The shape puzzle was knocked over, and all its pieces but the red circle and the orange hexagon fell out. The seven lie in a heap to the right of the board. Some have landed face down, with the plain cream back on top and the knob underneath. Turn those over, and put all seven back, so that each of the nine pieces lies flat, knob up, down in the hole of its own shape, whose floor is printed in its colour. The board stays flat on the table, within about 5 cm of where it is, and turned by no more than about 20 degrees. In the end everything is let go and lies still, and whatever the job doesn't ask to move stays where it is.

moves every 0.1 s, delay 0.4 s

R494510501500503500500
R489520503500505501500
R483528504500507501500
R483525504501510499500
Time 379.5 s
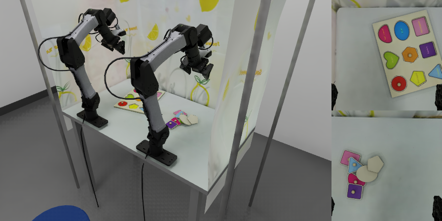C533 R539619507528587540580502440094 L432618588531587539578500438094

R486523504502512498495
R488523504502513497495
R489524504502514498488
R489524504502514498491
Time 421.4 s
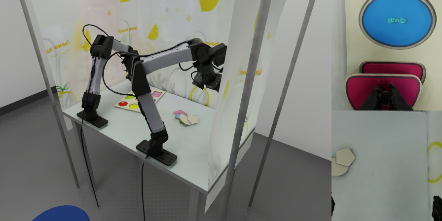C533 R553627486532585542580500440094 L453688617530595496464508407009

L506500504502501497491
L506499504502501497491
L506499503502501497491
L506499503502501497491
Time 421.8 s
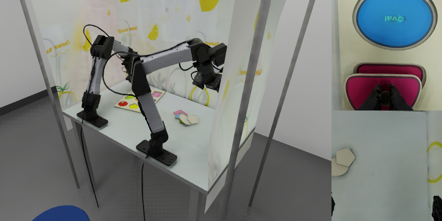C533 R553627486532585542580500440094 L453691616530595496463507407009

L505499503502501497491
L504499502
L503499501
L502499500
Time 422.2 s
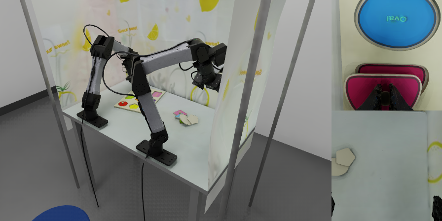C533 R553627486532585542580500440094 L453691617530595497463508407009

hold
hold
hold
hold
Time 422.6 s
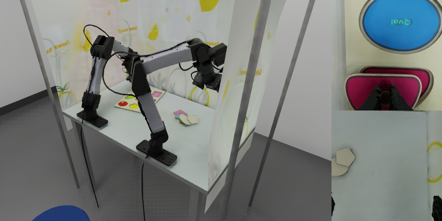C533 R553627486532585542580500440094 L454691617532595498463510408009

L500500500
L499502500500499499491
L499503500
L499503500500498499491
L500501502
L500499503
L500500500
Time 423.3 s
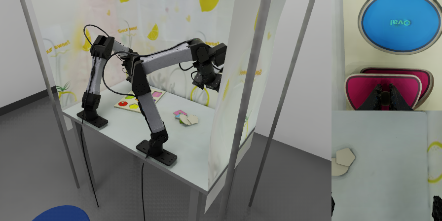C533 R553627486532585542580500440094 L454692617533595497463510408009

L499501498
L499501496
L499501495
L498501494
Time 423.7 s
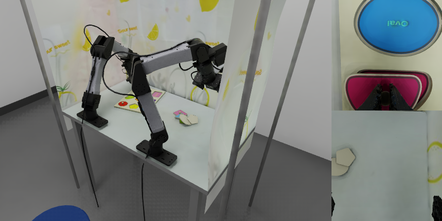C533 R553627486532585542580500440094 L454693616533594497463510408009

L498501494
L498501492
L498502491
L498501489
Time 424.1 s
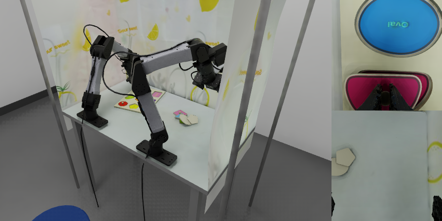C533 R553627486532585542580500440094 L454693616534594498463511408009

L498500488498498502491
L498501488498499502491
L498501489497499503491
L498501490497499503491
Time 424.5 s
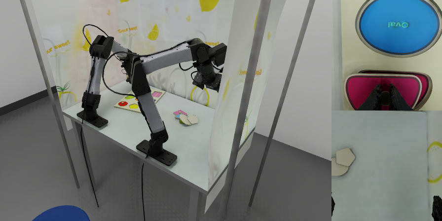C533 R553627486532585542580500440094 L454692616535594500464513408009

L498501490497499503491
L498501490497499503491
L498501490497499503491
L497501492498499503491
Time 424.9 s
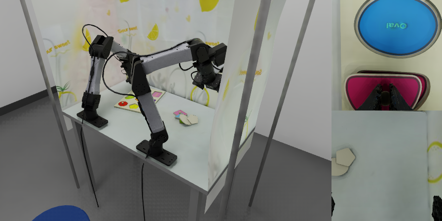C533 R553627486532585542580500440094 L454692616536593500464514408009

L496500493498499503491
L496500494498499503491
L496500495
L496500495
L497500496
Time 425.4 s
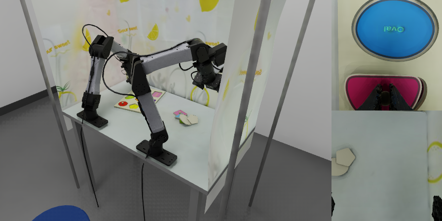C533 R553627486532585542580500440094 L455692615536593500465513407009

L498500497
hold
hold
hold
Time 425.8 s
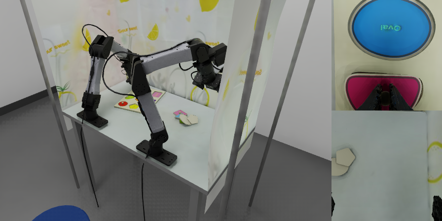C533 R553627486532585542580500440094 L454692614534594499465512407009

R496508507499497500500 L499500500500501500514
R492515515497493501500 L499500500500500500511
R488522521496491501500 L500499500500500499523
R488523523496490500500 L502495505502500498513
R490523522496492499500 L504484507503500498508
R491522522496492498500 L505473509504501497500
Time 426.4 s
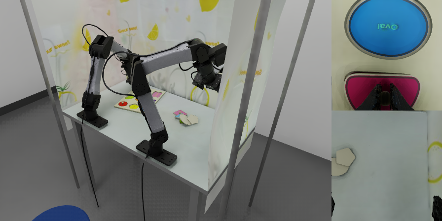C533 R553628487531585543581500441094 L454693612533595498465510407015

R493520521496493498490 L503458509505496495500
R495519519496494498490 L501445508505491493500
R498515514497496498494 L501445508506489492500
R497515514497496498491 L496446505505485491513
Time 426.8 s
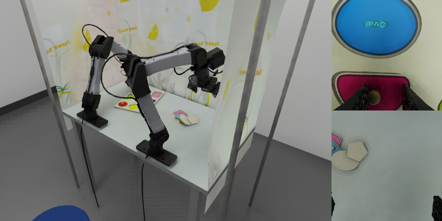C533 R547636495523587543588500452094 L452693610531595494465506407033

R497516514497496498491 L492451501504483490513
R495516515497496499495 L487454498502481489507
R495517515497496499492 L483455494501480489512
R496517516497496499492 L483456494501479488512
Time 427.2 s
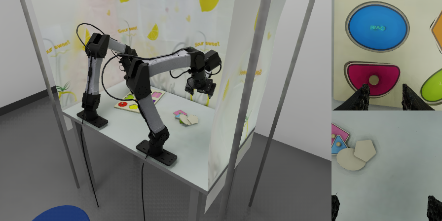C533 R543642501519589542592499461082 L451682608532595498470508405036

R496519516496495499500 L485457493501480488507
R496519516496495500492 L485457493502480488513
R496521516495495500492 L485456493502480488513
R496522516495496500495 L485457493502481489507
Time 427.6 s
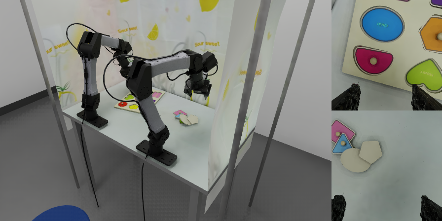C533 R540646506517590541595497467070 L446669605537593505487511401053

R496522516495496500492 L485456493501481488513
R496522516496496500492 L485457493501481488513
R496522516496496500500 L485457493501481488507
R495522517496495500492 L485454494502481489513
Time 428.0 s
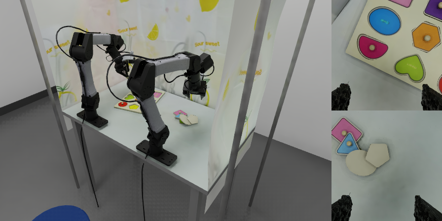C533 R538651511514591540597496475061 L440657600542590514507512401069

R495522517495495500492 L485451494503480488513
R495522517495495500495 L485448496505481488507
R495523516495495500500 L484446496506481488500
R494523516495495500500 L484445496506481488500
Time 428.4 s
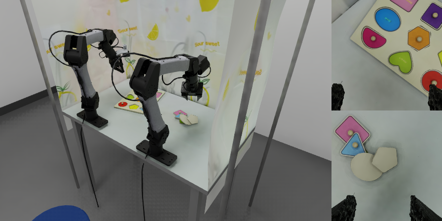C533 R535656516511592538598496482051 L433647594544588520525509404084

R494523515496495500500 L485447496506481489500
R493523516496495500500 L485447495506482489500
R493524516495495500500 L484447494505482489500
R493523516495495500500 L484448494506482489500
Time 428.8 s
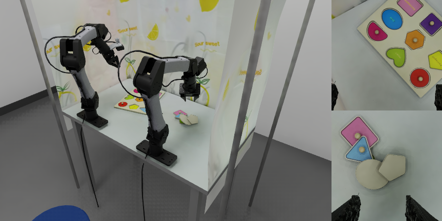C533 R532661521508593536599496490045 L427636589545585527544506410093

R493524516495495500500 L487453495506484490500
R494522515495495500500 L490459496506487491500
R495521514496495500500 L492464498506489492500
R496517510496497500500 L495469502506492493500
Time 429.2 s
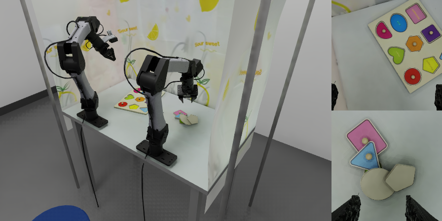C533 R529666526505594534600496497045 L420624585544582536561503421093

R497514510497497499500 L498475505507495494500
R497513509497497499500 L500479508508498495500
R497513509497497499500 L501482510508499496500
R498512508497497499500 L501481512509499497500
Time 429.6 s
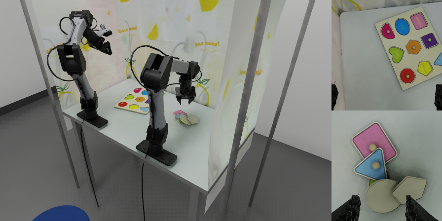C533 R526671531501595531600497504045 L416616581542581541571499430093

R499511508497497499500 L501481513510499497500
R499511508497497499500 L501481513510499497500
R499510508497497499500 L501483513509499497500
R500507507498498498500 L501487512508500498500
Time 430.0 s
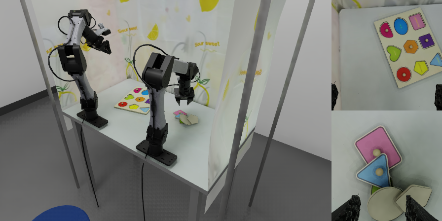C533 R525674533500595530600498507045 L416615579543581541573496432093

R501504506498498498500 L501491511506500499500
R502502505 L500495508504500500500
R502503505 L500497505
R502502505 L500499503
